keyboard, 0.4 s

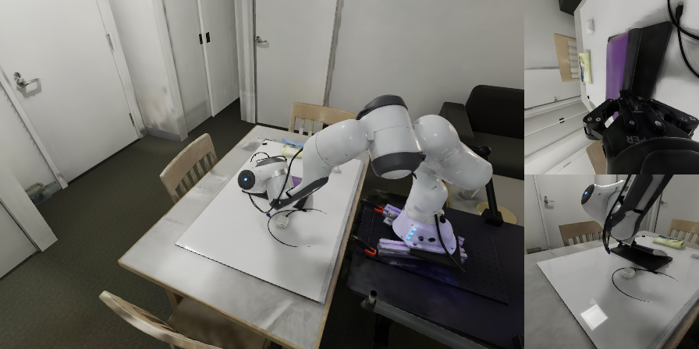R 45 791 972, 30 63 72, -20 78 -59, 20. Camera 884, 0 61 80, 100 1 0

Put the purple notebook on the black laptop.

> a1 f15 s2 x20
